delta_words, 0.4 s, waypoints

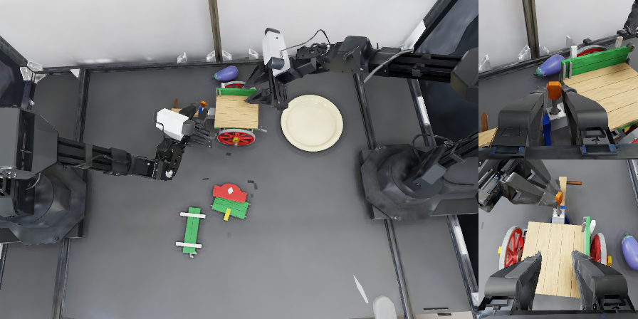R 18 656 385, -80 60 -4, -6 -1 100, 32. L -101 701 370, 37 21 90, 93 -1 -38, 15. Camera 810, -1 95 31, 100 1 0

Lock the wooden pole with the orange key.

R right 0 tipaway 0 open 1 L left 4 up 4 away 1 cw 19 close 15
